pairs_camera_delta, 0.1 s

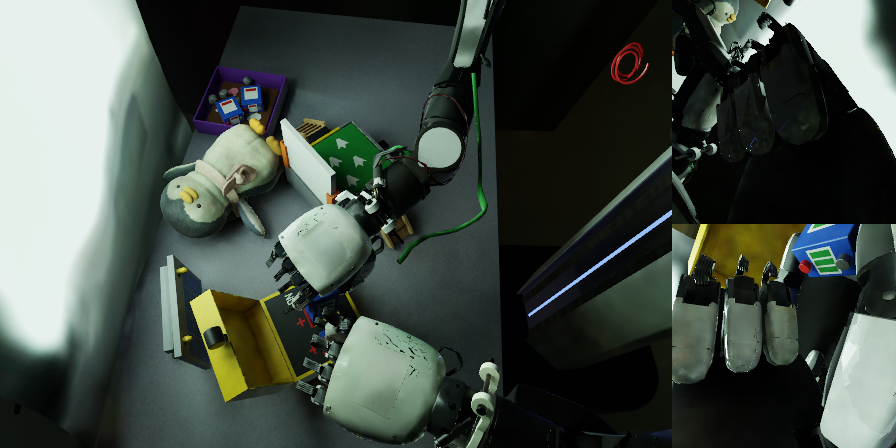R -21 96 595, 7 87 48, 85 -31 43, 39, tips 41 104 69, 45 40 75, 24 75 5, 38 73 -10, 51 70 -25. L 24 137 480, -6 -35 93, -92 -33 -19, 35, tips 34 -100 76, 37 -39 78, 22 -73 12, 37 -72 -1, 51 -71 -14. Camera 678, 0 -46 -89

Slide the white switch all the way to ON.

R: position x=+1 y=+4 z=+10 rotation rx=-0.6 ry=+0.6 rz=+0.0 grip=-39 thumb thumb_x=+0 thumb_y=+0 thumb_z=+0 little little_x=+0 little_y=+0 little_z=+0 | L: position x=+0 y=+0 z=+0 rotation rx=+0.1 ry=+0.0 rz=-0.1 grip=+6 thumb thumb_x=+0 thumb_y=+1 thumb_z=+0 index index_x=+0 index_y=+0 index_z=+0
